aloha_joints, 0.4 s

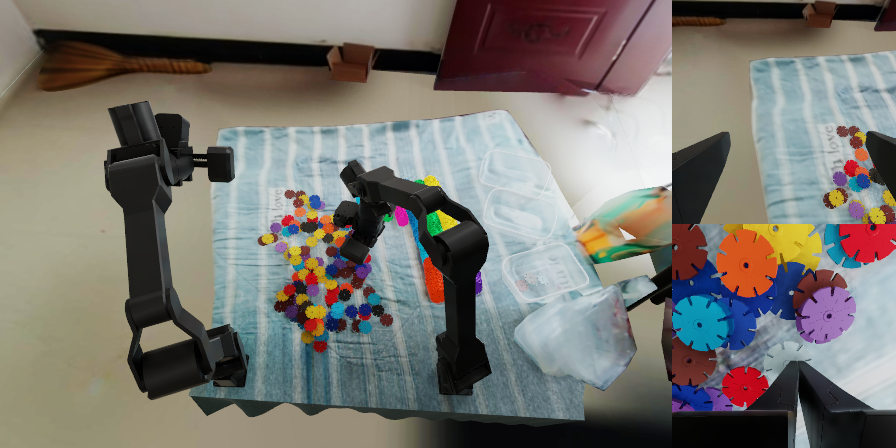R joints 29 115 77 -50 -1 -33, 321 -54 10, 1 1 -100, 88 -47 1, 0. L joints 19 68 74 -46 16 13, 333 296 300, 78 -2 -63, -2 -100 1, 86. Camera -184 8 862, 55 2 -83, 3 -100 0
[0.331, 1.189, 1.288, -0.811, 0.278, 0.227, 1.00, 0.498, 2.014, 1.340, -0.880, -0.009, -0.577, 0.00]

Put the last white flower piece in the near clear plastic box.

[0.331, 1.189, 1.288, -0.811, 0.278, 0.227, 1.00, 0.492, 2.006, 1.355, -0.909, -0.005, -0.558, 0.45]
